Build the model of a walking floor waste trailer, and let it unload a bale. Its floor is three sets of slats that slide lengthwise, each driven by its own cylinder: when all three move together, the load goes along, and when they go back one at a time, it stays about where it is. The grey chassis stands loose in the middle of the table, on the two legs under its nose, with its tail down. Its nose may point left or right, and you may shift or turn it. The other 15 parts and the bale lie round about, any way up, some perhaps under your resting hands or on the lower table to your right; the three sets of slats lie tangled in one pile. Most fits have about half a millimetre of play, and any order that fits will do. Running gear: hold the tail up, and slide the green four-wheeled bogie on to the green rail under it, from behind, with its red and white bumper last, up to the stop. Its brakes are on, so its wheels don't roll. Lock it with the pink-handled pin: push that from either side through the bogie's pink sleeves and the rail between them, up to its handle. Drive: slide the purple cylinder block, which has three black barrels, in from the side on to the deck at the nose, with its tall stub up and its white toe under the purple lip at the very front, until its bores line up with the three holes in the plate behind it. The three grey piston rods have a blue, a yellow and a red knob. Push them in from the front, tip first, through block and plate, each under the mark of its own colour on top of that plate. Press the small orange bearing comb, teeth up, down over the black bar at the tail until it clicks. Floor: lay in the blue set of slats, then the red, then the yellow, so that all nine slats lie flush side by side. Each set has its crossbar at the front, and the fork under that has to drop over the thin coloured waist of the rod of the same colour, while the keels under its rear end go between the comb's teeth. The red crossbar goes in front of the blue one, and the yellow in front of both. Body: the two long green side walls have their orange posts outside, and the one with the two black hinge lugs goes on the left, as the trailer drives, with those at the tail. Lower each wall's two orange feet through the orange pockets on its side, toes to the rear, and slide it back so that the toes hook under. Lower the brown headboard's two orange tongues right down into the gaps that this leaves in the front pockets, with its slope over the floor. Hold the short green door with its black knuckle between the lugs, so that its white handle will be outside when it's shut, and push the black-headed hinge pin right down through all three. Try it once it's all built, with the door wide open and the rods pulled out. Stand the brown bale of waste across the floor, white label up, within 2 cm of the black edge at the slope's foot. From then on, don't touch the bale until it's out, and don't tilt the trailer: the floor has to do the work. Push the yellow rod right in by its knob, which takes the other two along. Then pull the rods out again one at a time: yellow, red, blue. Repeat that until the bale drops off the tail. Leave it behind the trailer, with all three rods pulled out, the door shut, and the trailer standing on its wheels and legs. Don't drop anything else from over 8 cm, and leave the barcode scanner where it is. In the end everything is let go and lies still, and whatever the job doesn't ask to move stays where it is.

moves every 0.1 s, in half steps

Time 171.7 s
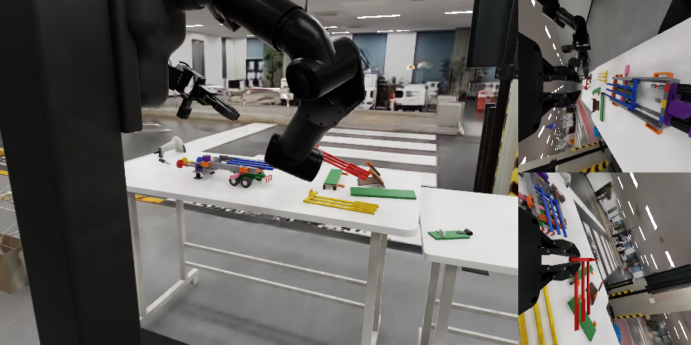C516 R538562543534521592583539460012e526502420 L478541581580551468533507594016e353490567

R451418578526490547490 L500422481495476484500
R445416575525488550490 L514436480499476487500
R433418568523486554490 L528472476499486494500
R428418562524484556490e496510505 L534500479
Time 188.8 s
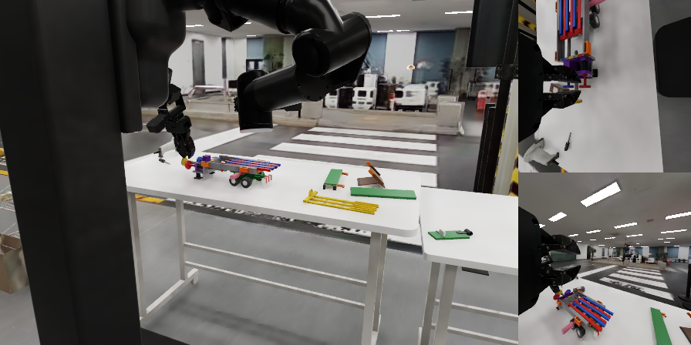C516 R493527547495507600505600493026e528491412 L430584600516594530412500547019e345496560

R523530465496500489500
R543558458484500470500
R554578461475500454500
R559584467473500446500
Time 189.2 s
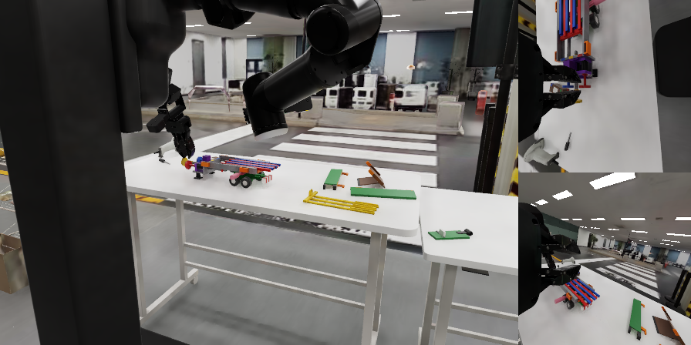C516 R502538540498520598529594482026e533484413 L430584600516594530412500547019e345496560

R560588469472500445500
R561590470472500445500
R563590474472500445500
R564590478472500445505
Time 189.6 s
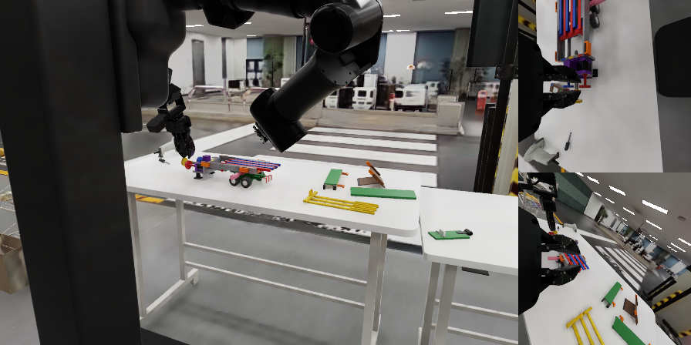C516 R514556534510538592563570465027e534484414 L430584600516594530412500547019e345496560

R563592481472498445505
R564592483472498445505
R566590486472500445500e471550499
R564588490474500448500e466558502
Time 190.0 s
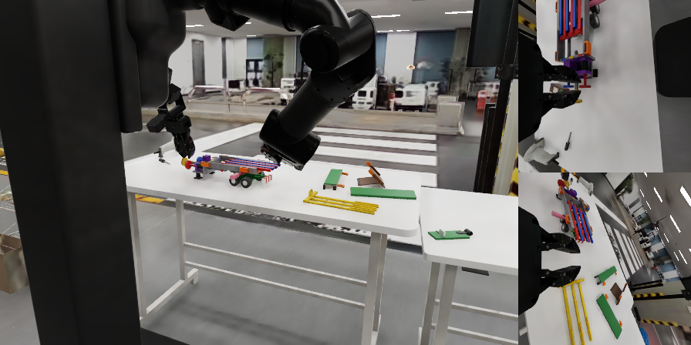C516 R527574531526549583584532455031e530492415 L430584600516594530412500547019e345496560

R564584494476502449500
R557576501482502457500
R544570507483500468500
R535554512489500481500
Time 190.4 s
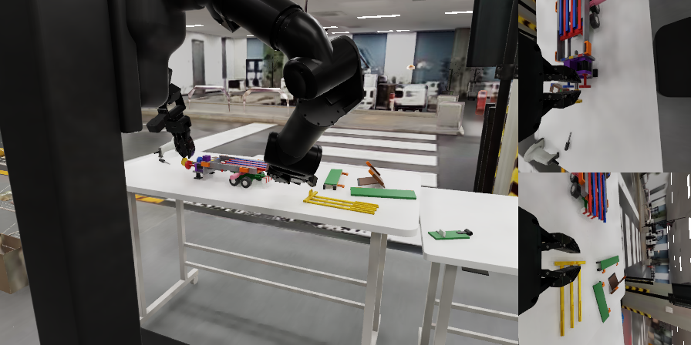C516 R537589531540550577588502453032e524502418 L430584600516594530412500547019e345496560

R526542517496500493500
R513524511
R505510504
hold
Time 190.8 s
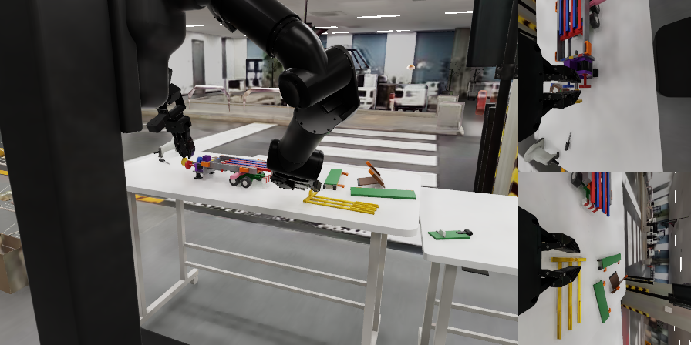C516 R540593533541550576588500453032e522506420 L430584600516594530412500547019e345496560

hold
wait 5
R509514511
R516528523501502502500
R519532528
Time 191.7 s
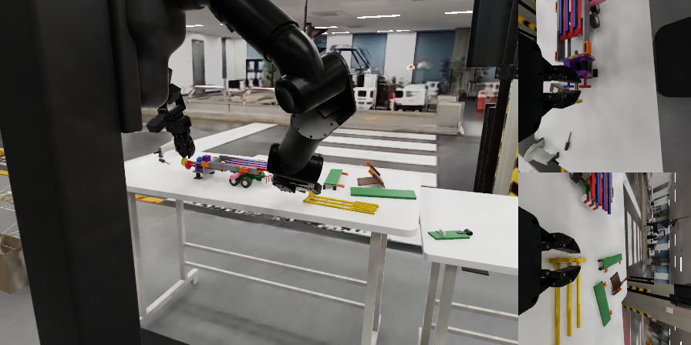C516 R541597536541550576588501453032e521509422 L430584600516594530412500547019e345496560

R518532526
R514522520
R510514513
R504506507500500500468
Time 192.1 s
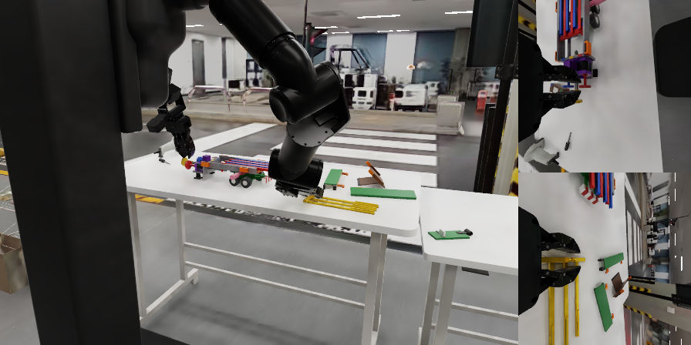C516 R543601539541550576588501452028e519513426 L430584600516594530412500547019e345496560

R501502502500500500468
R500500500500500500477
R502500499500500500489
R502500499500500500489
R500500500500500500489
R500494500
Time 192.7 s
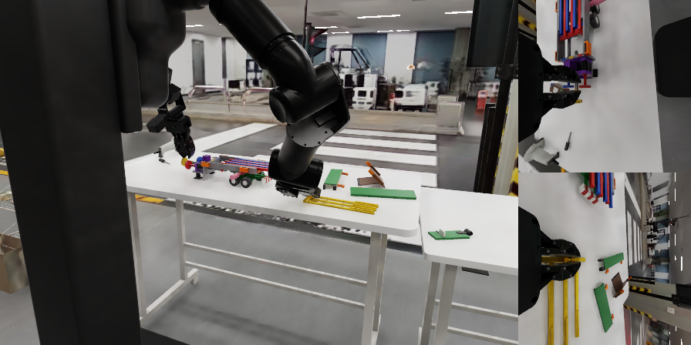C516 R543601539541550576588501452012e519513426 L430584600516594530412500547019e345496560

R502488499
R502470499
R504454502
R503444505
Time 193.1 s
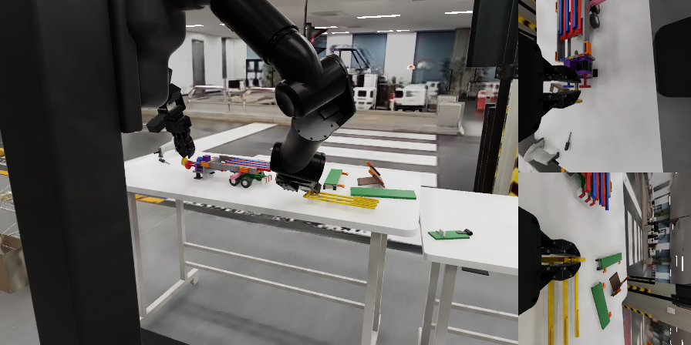C516 R543595539541551576588500452012e522510424 L430584600516594530412500547019e345496560

R500444504
R499464503
R500484504
R503496501
